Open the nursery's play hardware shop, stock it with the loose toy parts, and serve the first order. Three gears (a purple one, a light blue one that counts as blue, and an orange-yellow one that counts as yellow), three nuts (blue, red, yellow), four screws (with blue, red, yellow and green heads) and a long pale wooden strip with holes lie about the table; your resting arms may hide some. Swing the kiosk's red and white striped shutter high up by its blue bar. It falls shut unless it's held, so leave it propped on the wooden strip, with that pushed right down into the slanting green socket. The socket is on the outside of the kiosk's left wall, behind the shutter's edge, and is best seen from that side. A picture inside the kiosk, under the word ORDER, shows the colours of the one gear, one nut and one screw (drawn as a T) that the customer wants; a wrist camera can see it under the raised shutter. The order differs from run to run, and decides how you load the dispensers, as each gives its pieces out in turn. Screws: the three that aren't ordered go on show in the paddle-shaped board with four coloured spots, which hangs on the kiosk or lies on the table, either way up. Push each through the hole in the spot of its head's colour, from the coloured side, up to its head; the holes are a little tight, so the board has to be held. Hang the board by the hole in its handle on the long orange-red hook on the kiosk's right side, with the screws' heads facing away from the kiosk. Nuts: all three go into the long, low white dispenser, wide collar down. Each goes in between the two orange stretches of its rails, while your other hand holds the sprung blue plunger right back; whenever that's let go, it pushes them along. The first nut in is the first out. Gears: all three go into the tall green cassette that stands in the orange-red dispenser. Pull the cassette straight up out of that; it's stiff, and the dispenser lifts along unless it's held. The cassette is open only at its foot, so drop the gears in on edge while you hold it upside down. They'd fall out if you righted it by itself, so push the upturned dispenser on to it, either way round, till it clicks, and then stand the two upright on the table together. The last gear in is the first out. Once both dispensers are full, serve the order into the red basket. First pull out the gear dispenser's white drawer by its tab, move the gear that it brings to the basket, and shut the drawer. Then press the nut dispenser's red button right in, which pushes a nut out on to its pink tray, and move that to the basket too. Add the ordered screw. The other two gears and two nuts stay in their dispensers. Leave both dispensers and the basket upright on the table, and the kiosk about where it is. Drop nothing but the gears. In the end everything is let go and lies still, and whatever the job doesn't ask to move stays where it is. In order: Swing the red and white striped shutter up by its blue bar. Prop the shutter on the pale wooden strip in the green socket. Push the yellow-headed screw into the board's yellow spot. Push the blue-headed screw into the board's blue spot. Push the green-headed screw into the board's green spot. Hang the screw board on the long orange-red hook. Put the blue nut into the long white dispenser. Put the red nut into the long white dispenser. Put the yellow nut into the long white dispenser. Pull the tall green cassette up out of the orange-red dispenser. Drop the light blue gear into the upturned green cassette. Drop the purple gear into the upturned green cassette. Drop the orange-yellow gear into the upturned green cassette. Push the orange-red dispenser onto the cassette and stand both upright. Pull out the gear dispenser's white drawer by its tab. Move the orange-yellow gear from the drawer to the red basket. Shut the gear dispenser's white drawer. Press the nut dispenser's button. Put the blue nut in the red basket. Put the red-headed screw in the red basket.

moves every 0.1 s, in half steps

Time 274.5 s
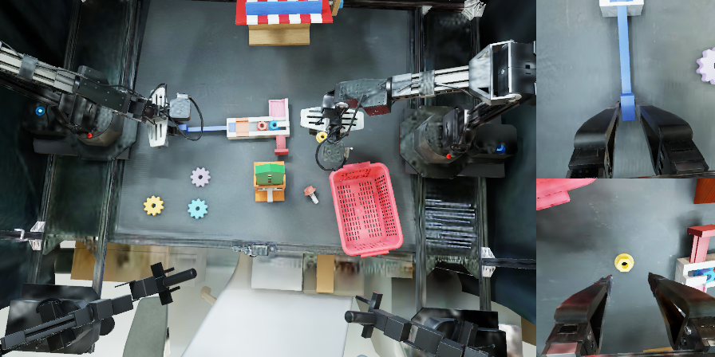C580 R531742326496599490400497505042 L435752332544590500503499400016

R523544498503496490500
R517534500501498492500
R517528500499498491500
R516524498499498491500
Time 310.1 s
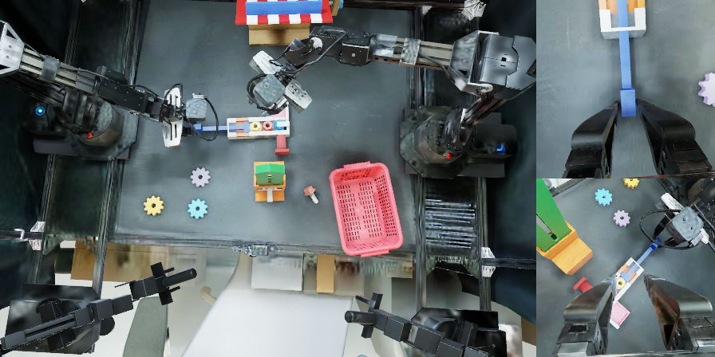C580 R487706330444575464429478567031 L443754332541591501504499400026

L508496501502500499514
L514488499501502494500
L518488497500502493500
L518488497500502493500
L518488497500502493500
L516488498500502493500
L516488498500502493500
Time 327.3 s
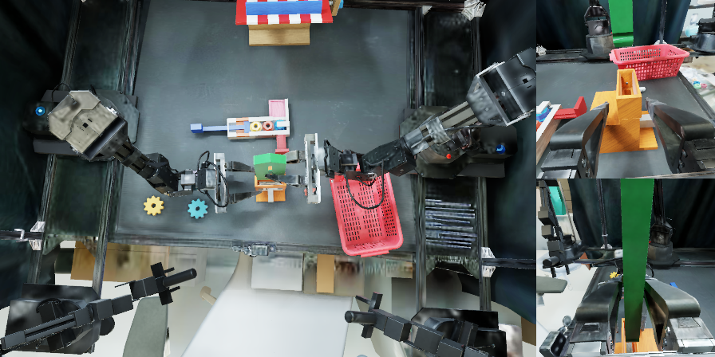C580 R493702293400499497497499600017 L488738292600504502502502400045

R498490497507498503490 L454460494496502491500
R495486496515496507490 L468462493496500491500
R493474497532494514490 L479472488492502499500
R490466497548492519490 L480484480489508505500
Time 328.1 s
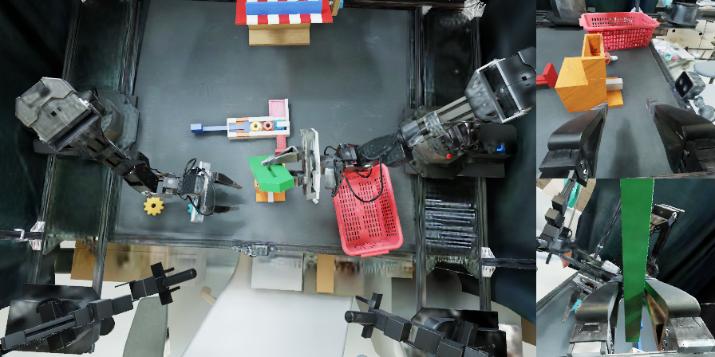C580 R491693292403484482494445583017 L475745279594530483485491402048

R497470482570490531490 L451490375493560542506
R500474480567490531490 L448478380499564540500
R503480480567490531490 L444466405510564535500
R506480481566490533490 L441462436522560531500
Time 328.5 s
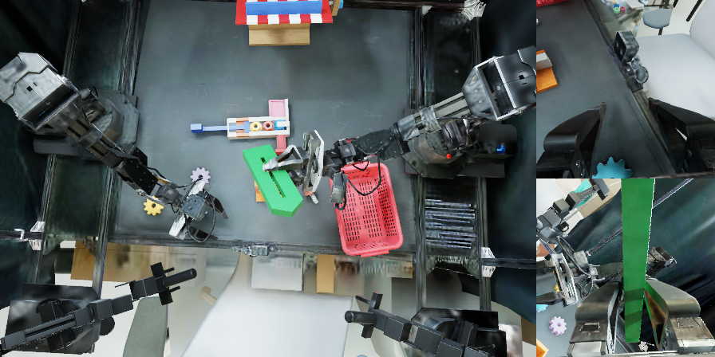C580 R492687289409476467504414551017 L462748262567557454453485413052

R509486479565490535490 L443462482536554526505
R512488476565490535490 L447460512544550523505
R515492477564490537490 L463464541552540521500
R516498478563488539490 L480468561560534521500
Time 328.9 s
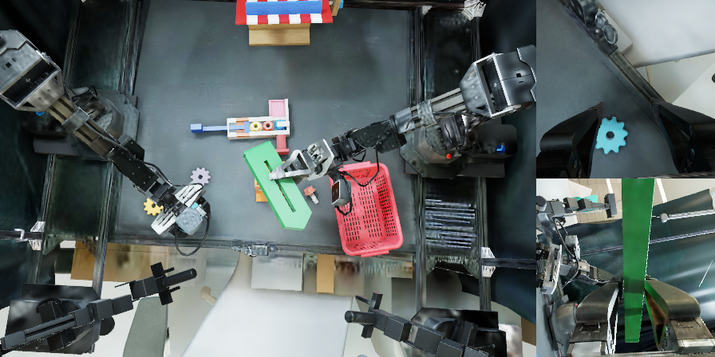C580 R495685284417473450524404511017 L449748265538583459432495427056

R521502478561488540490 L493472559561532523500
R524506478561488540490 L499474550556530529500
R531512478559486541490 L499478536547528530500
R532516479559486541490 L497484527537524530500
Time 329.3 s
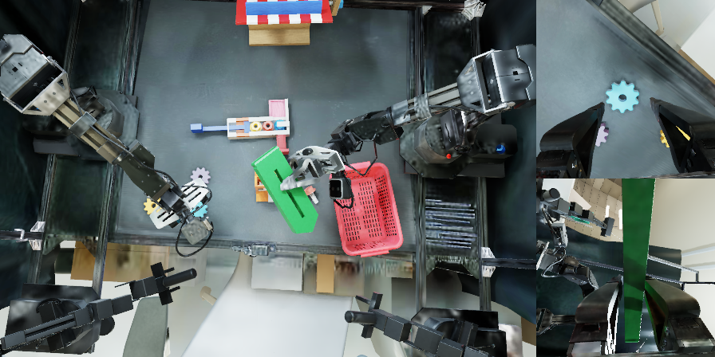C580 R501686280429476434549416477017 L444748275511598487419501442057

R536522481556484543490 L503494518522516521500
R538526485556484543490 L509504509514510512500
R541530488553480546490 L516504498504506502500
R545534490553480546490 L520500490
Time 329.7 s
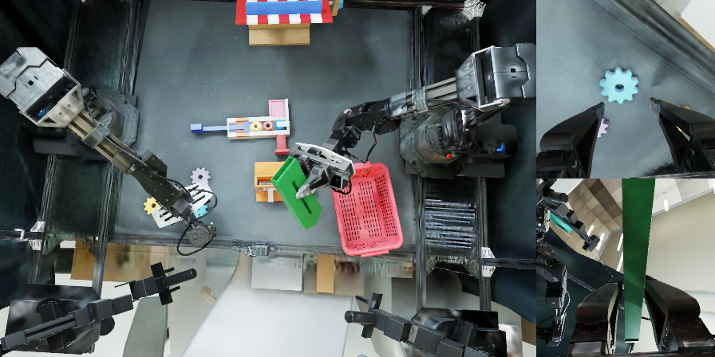C580 R509690277443485419574446459017 L441752278499600498415498447057

R550540494551478547490 L523488488494500492500
R553544494550476548490 L523484491494500492500
R552544500544474544490 L523482488493500490500
R550542504539474541490 L522482489494500492500
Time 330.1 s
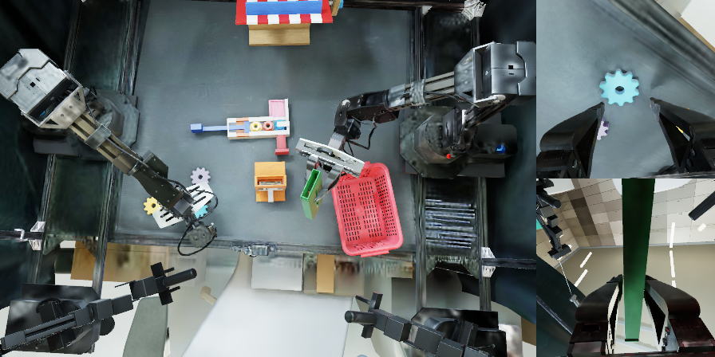C580 R519697276460497408591485461017 L442753278499600497415498447057

R537534507528480532490 L523482491494500492500
R525526507518486521490 L523480491494500492500
R511516505510494510490 L520480490494500492500
R502508503 L521480492494500492500
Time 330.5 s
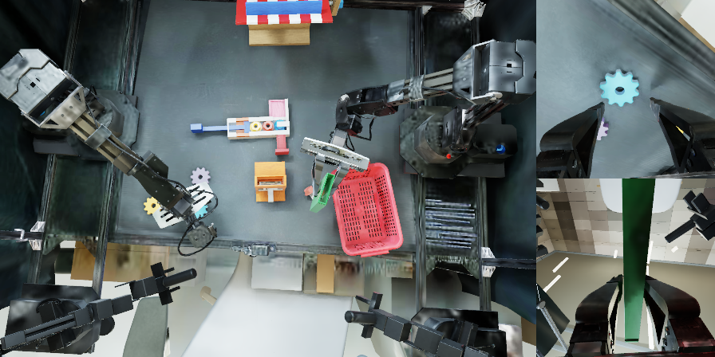C580 R524701277468503405595501468017 L442753278499600497415498447057

R495502504 L521480492494500492500
R494502502 L521480492494500492500
R496502501 L521480492494500492500
R496500501 L521480492494500492500
R494500502 L521480492494500492500
R496500501 L521480492494500492500
R494500502 L521480492494500492500
R494500502 L521480492494500492500
R494500502 L521482492494500492500
R494500502 L521480492494500492500
R496500501 L521480492494500492500
R494500502 L521480492494500492500
R496500501 L523482491494500492500
R494500502 L529484492494500492500
R494500502 L532490489494500492500
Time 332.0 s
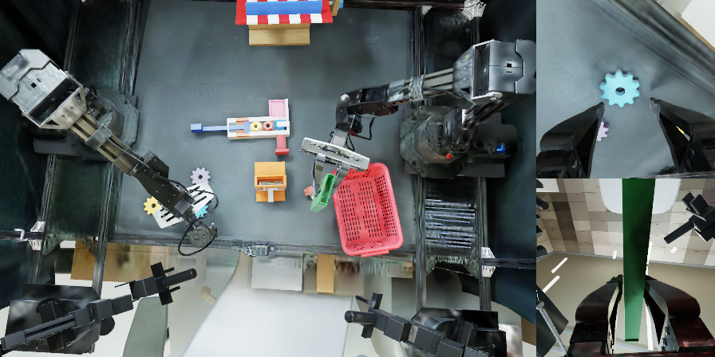C580 R524701277468503405595501469017 L442754278499600497415498447057

R494500502 L538496487494500492500
R494500502 L537500486493500490500
R496500501 L534504485493500490500
R496500501 L529502489493500490500
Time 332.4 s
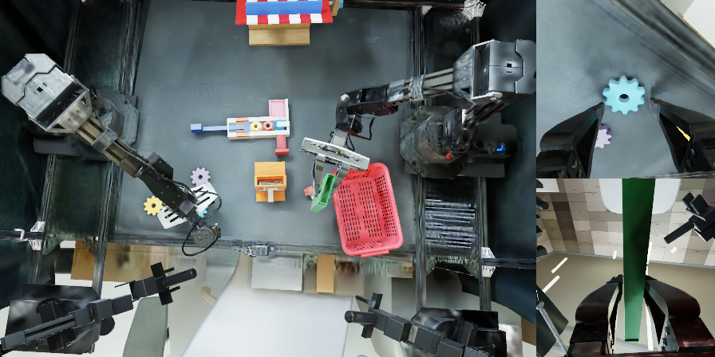C580 R524701277469503405595501469017 L443756278499600497415498447057

R494500502 L526502488494500492500
R494500502 L521496492495500494500
R494500502 L521488492495500494500
R494500502 L521486492495500494500
R494500502 L520486493495502494500
R494500502 L520486493494502492500
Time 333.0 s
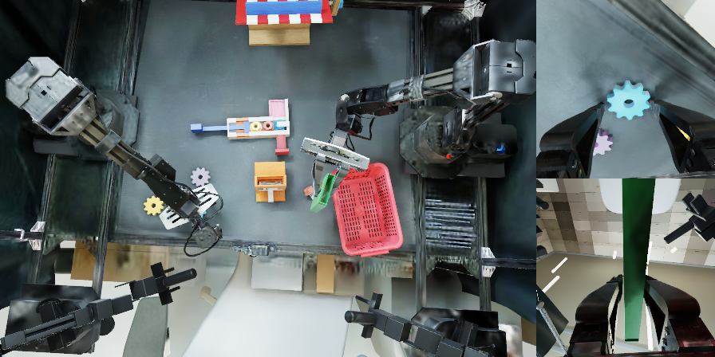C580 R524701277468503405595501468017 L444758277500600497415498447057

R494500502 L521486492494500492500
R494500502 L521486492495500494500
R496500501 L518486494495500494500
R494500502 L520486493495500494500
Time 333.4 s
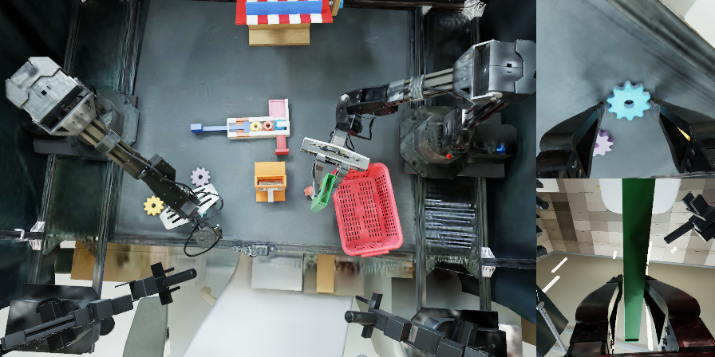C580 R524701277468503405595501468017 L444758277500600496415498447057

R496500501 L520486493495500494500
L520486493495500494500
L521484495495500494500
L518486494495500494500
L520486493495500494500
L520486493495500494500
L521486495495500494500
L518486494495500494500
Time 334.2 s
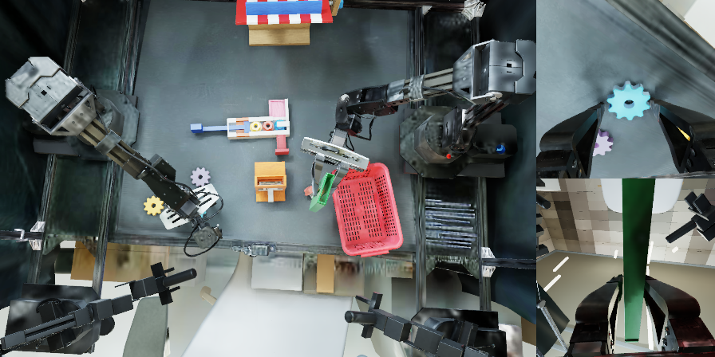C580 R523701277467503405595501467017 L444758277500600496415498447057

L518486494495500494482
L520486493495500494482
L519486491495500494488
L517486493495500494488
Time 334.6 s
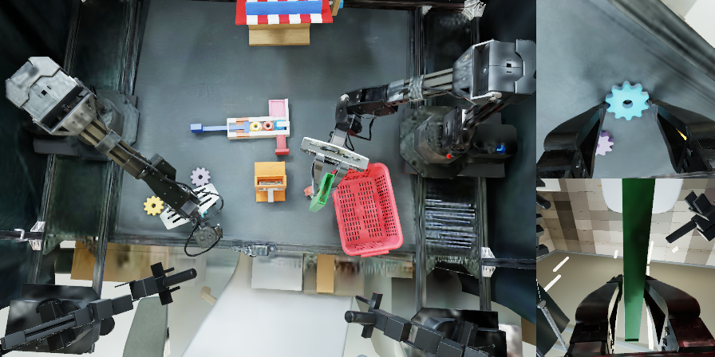C580 R523701277467503406595501467017 L445758277500600496415498447052

L517486493495500494488
L519486491495500494490
L517486493495500494490
L517486493495500494490
L517486493495500494490
L517478493495500494490
L517468493495500494490
L519446491494500492490
L525424490492500489490
L543398481482494479490
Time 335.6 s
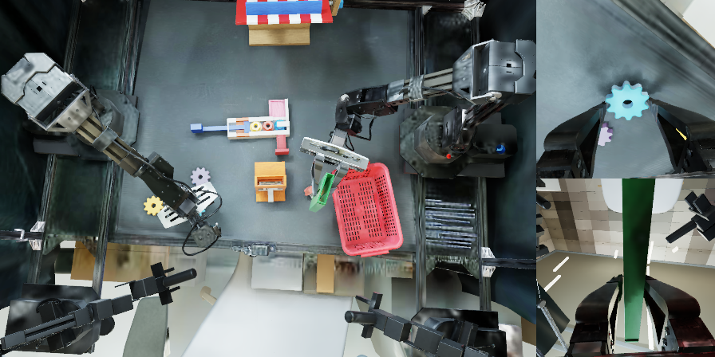C580 R523701277467503406595501467017 L444754278500600496415498447052

L555384477472490468490
L574364473459484453490
L587352474450478445490
L589342483444474439490
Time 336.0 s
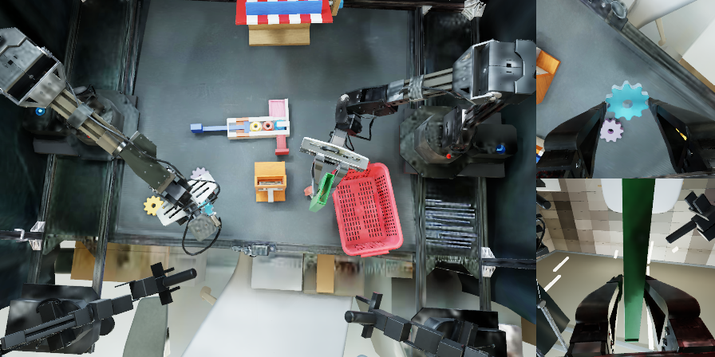C580 R523701277467503406595501467017 L454735274523594477421504439052

L586332492443474438490
L585328495444476437490
L586328497447478440490
L597338491452480444490
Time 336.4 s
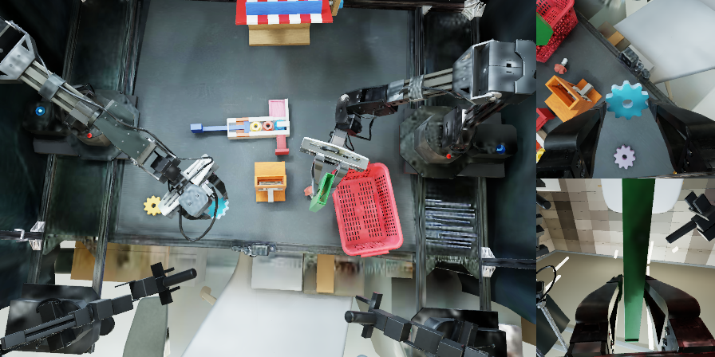C580 R523701277467503406595501467017 L465714273551575458431507428052

L611344489457480447490
L627350484461482449490
L636354483462482451490
L639356493464480450490
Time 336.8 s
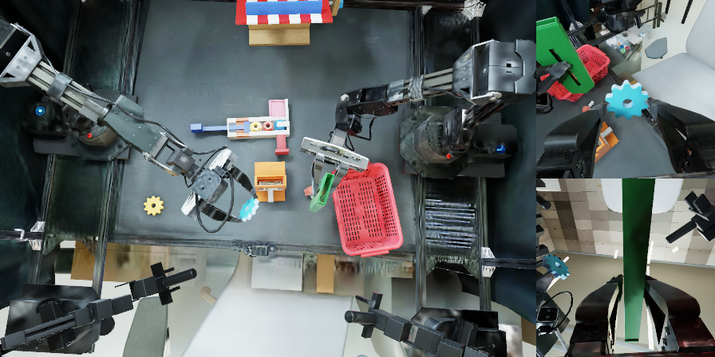C580 R523701277467503406595501467017 L487694270574547451443505418052

L636354503465480449490
L632350515467478447490
L628346526468476446490
L616354537470476448490
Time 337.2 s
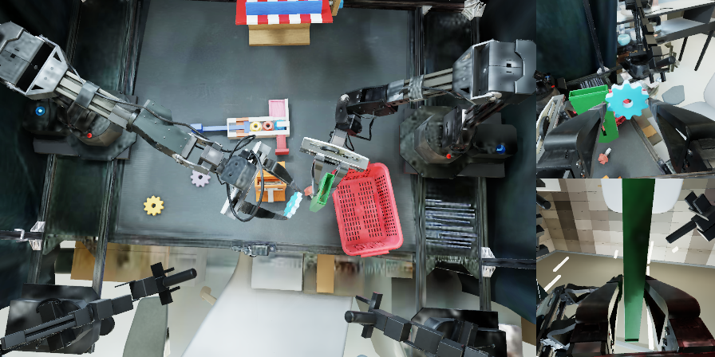C580 R523701277467503406595501467017 L509678271588519456455503411052

L607366549471474450490
L580404546478478459490
L558440542485484466490
L530470528492490476490
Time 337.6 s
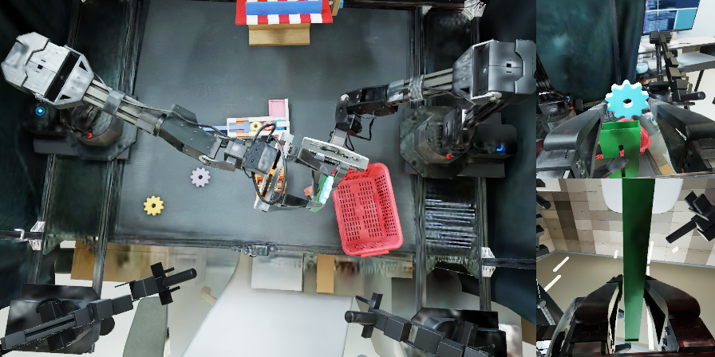C580 R523701277467503406595501467017 L522673277594500465465499406052

L514486519495494484490
L504486512498498487490
L501480512499498488490
L498468511499498488490
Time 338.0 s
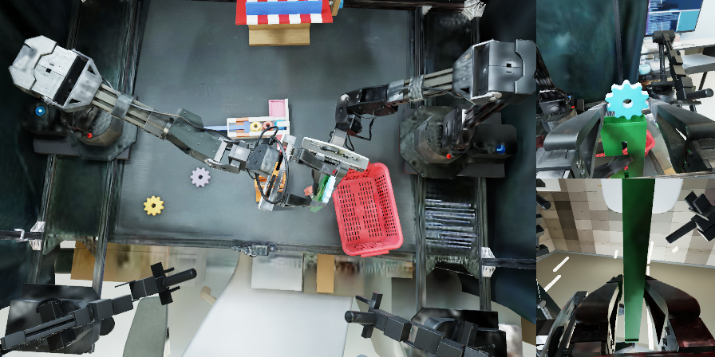C580 R523701277467503406595501467017 L524678277594499466466500406052

L498460511497498490490
L500456510497498490490
L500454510499498488490
L500454510498498487490
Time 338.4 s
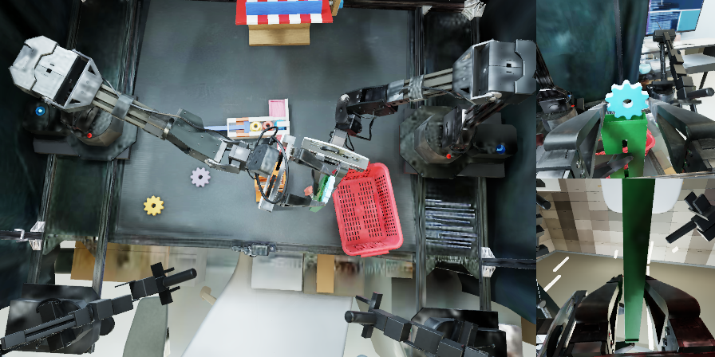C580 R523701277467503406595501467017 L524678277594499466466499406052

L500454510498498487490
L499454508499498488490
L499452508497500490490
L499454508497500490490
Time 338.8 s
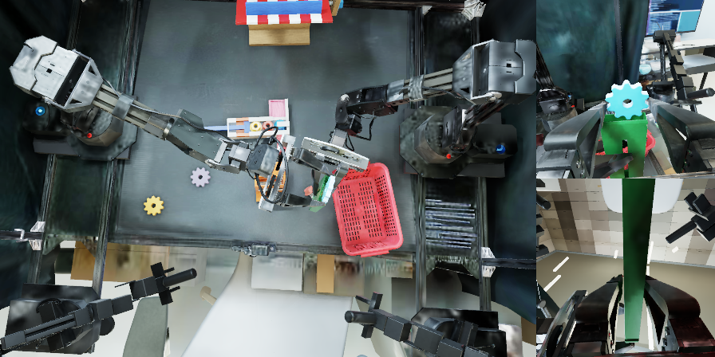C580 R523701277467503405595501467017 L524678277594498466466499406052

L500452510499498488490
L500454510499498488490
L498452511499498488490
L498452511499498488490
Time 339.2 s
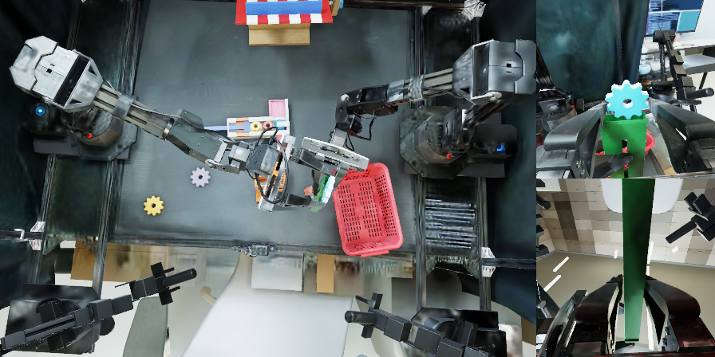C580 R523701277467503405595501467017 L524678277594498466466499406052

L500500500500500500490
L500500500
L500488500
L500472503498500494490
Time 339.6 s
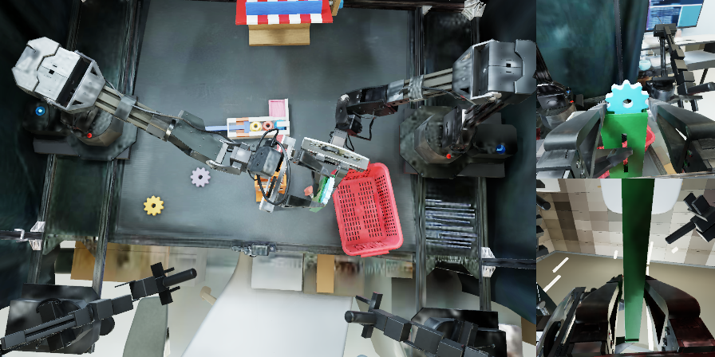C580 R524702277468503405595501468017 L524682277594501466466499406052

L501472504500500493490
L498480501499500496490
L498492501499500498490
L499498498498500501490
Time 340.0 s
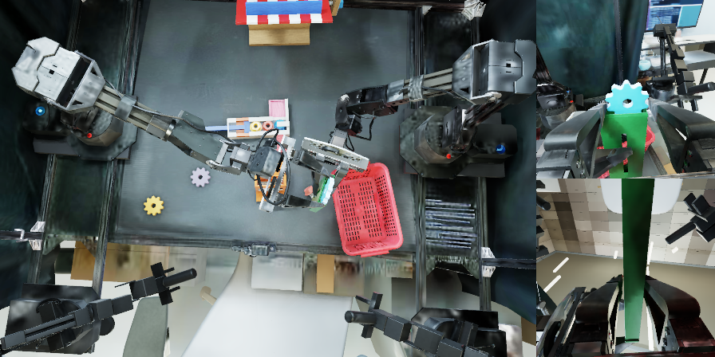C580 R523702277468503405595501468017 L524682277594501466466499406052

L500496500
R498496501 L500494500
L500494500
L500494500
L498492501
L499492498
L500492500
L500492500
L498492501
L500494500
L499492498
L500492500
L500494500
L500492500
L500494500
L498492501
L500494500
L500490500
L499492498
L498492501
L499490498
L499492498
L499492498
L499492498
L499492498
L499492498
L499492498
L500492500
L499492498
L500494500
L499494498
L499492498
L500486500500500497490
L500478500
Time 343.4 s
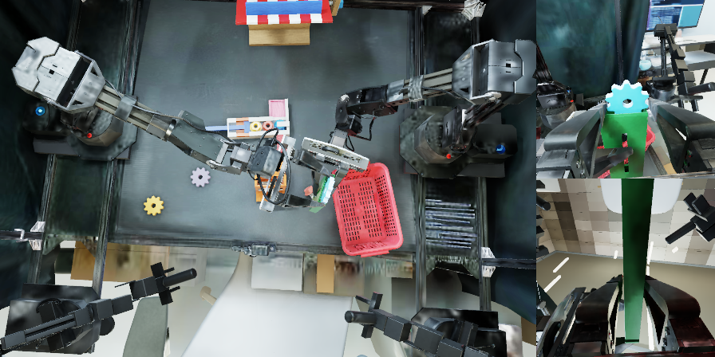C580 R524702277468503405595501468017 L524682278594501466466499406052

L501466502500500493490
L504450505499500491490
L503440508498498487490
L504432509497498485490
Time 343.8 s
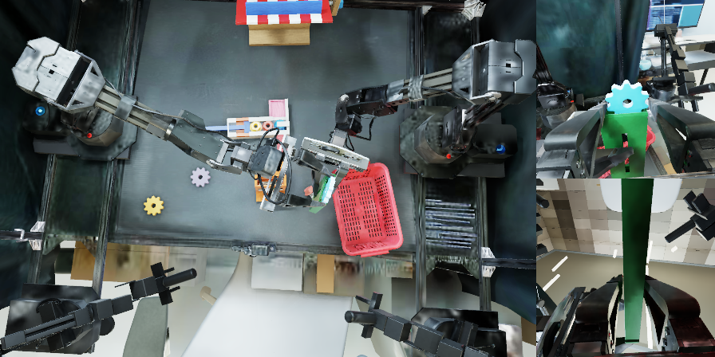C580 R524701277468502405595502468017 L524681278594501467467499406052

R498504501 L501434509497498485490
R500506500 L501432509498498484490
R500508500 L501436509497500485490
R500508500 L501436509497500485490
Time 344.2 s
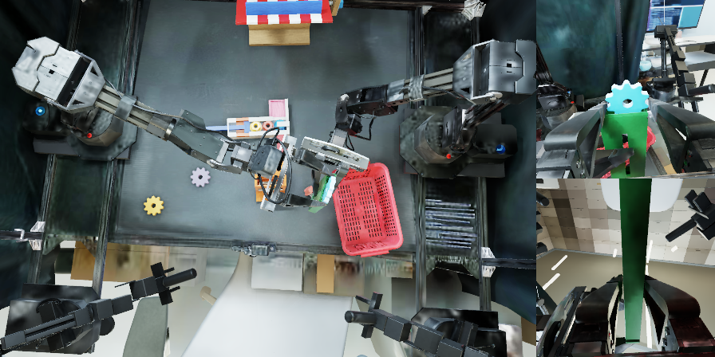C580 R523700277468502405595502468017 L524681278594501466466499406052

R500508500 L501436509497498485490
R500510500 L501436509498498484490
R500508500 L500436507498498484490
R500510500 L501438509497498485490
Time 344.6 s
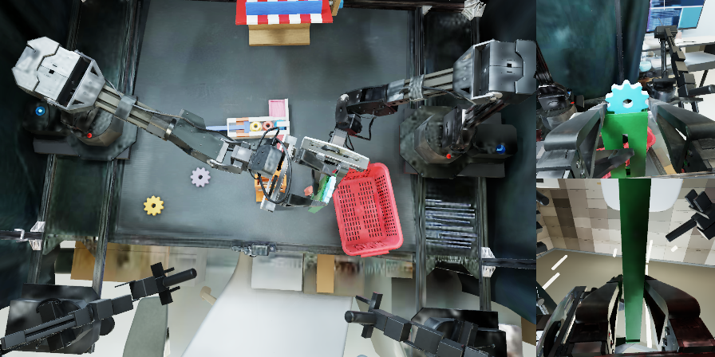C580 R523700277468502405595502468017 L524680278594501466466499406052

R500510500 L501452509497498485490
R500512500 L501468509498498487490
R500512500 L500468507498500487490
R500512500 L500466507499500488490
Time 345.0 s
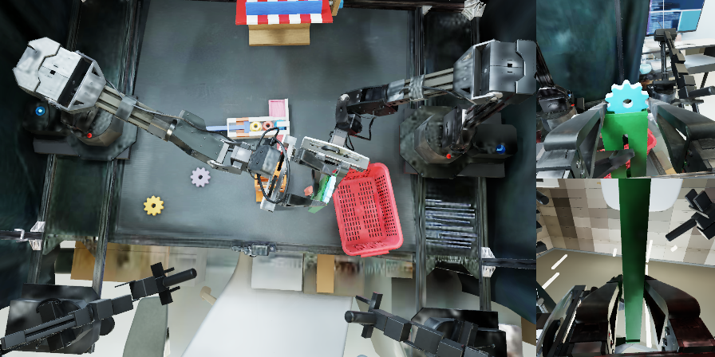C580 R523700277468502405595502468017 L524680278594498466466499406052

R498512501 L501466509499498491490
R498512501 L501464509499498491490
R500512500 L500464507499498491490
R500512500 L503466508499498491490
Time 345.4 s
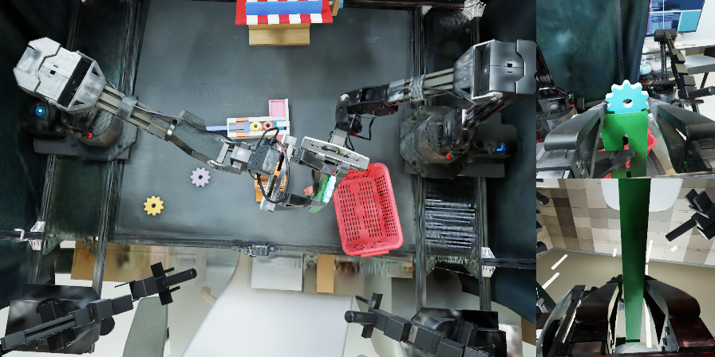C580 R523700277468502405595502468017 L524680278594498467467499406052

R500512500 L503466508499498491490
R498512501 L501464509499498491490
R500512500 L501466509499500491490
R498512501 L502466506499500491490
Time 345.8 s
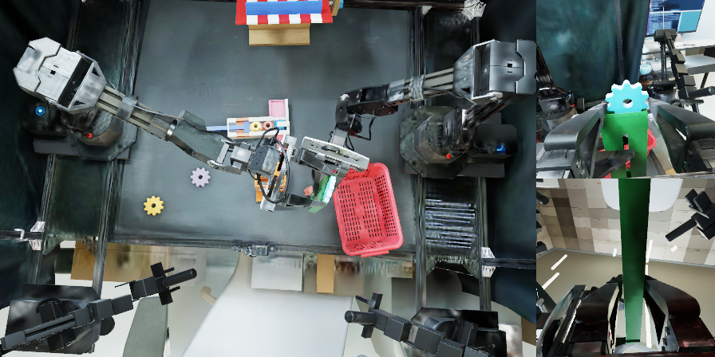C580 R523700277468502405595502468017 L524680278594498466466499406052

R500512500 L501466509499498491490
R498512501 L500466507500498493490
R498512501 L501464509499498491490
R498512501 L500466507499500491490
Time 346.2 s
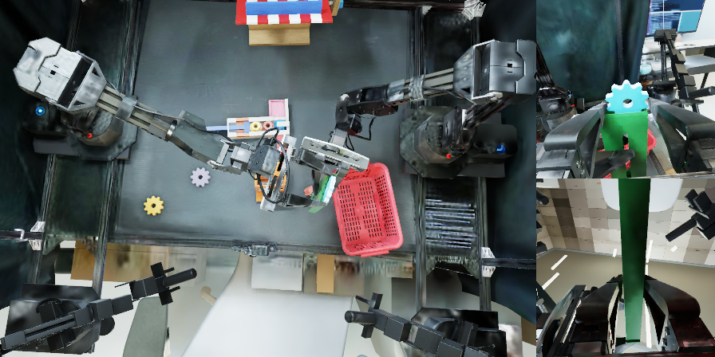C580 R523700277468502405595502468017 L524680278594498467467499406052

R500512500 L500466507499500491490
R500510500 L501466509500498493490
R500512500 L501464509499498491490
R500510500 L502466506499498491490
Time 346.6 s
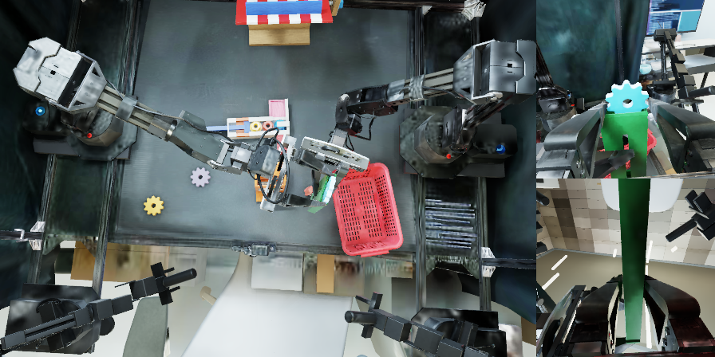C580 R523700277468502405595502468017 L524680278594498466466499406052

R500510500 L504446512497498492490
R500510500 L505424514498498494490
R500510500 L506404518497498492490
R498508501 L504388522496498491490
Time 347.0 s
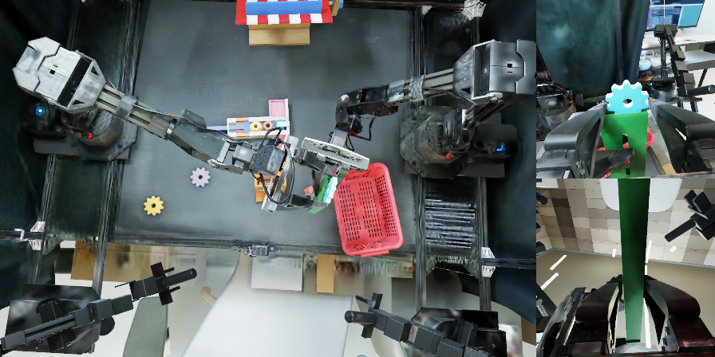C580 R524700276468502405595503468017 L525680277594503466466497406052

R497510502 L502390523495496486490
R498510504 L501396522496496481490
R498510504 L498402521496496481490
R498510504 L498406521496496481490
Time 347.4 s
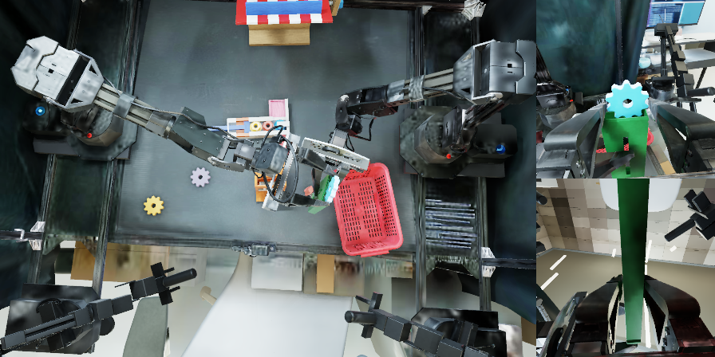C580 R524700276468502405595503468017 L525679277594505466466497406052

R498510504 L500408520496496481490
R500510503 L497408520495496479490
R498510504 L497410520496496478490
R500508503 L497410520498498480490
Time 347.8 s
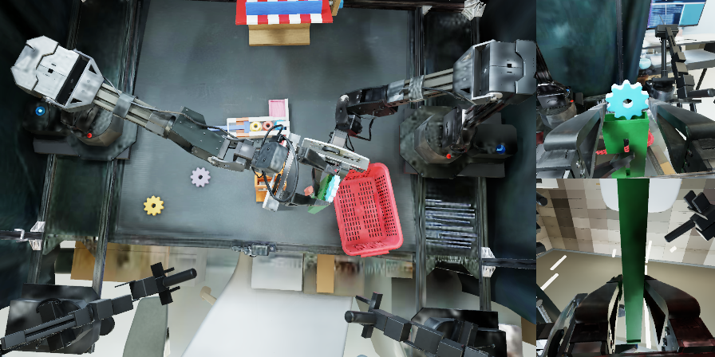C580 R524700276468502405595503468017 L525678278594505466467496406052

R500506503 L499414518498498480490
R498504504 L497414517496498481490
R500504503 L497414520496496481490
R500504503 L499414518496496481490
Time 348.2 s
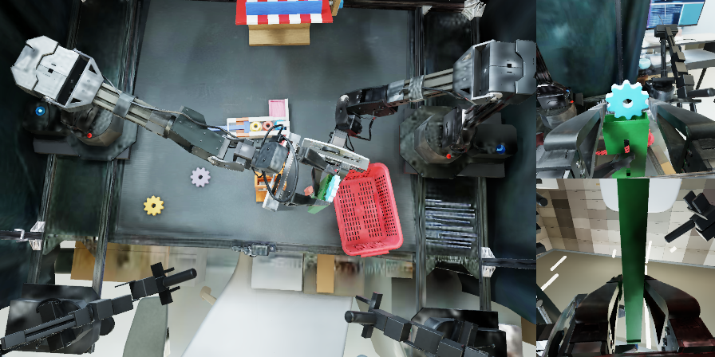C580 R524701276468502405595502468017 L525678278594505466466497406052

R498504504 L499414518496496481490
R500504503 L499412518496496481490
R500504503 L497414520496496481490
R500504503 L499414518496498481490
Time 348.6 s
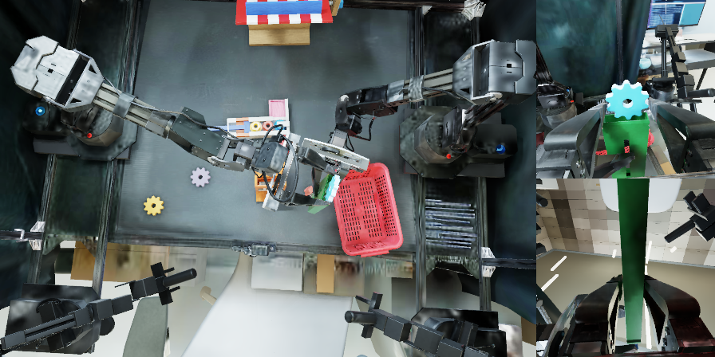C580 R524701276468502405595502468017 L525678278594505466466497406052

R498502504 L499412518496498481490
R498502504 L499412518496496481490
R500502503 L497412517498496480490
R498502504 L499414518496496481490
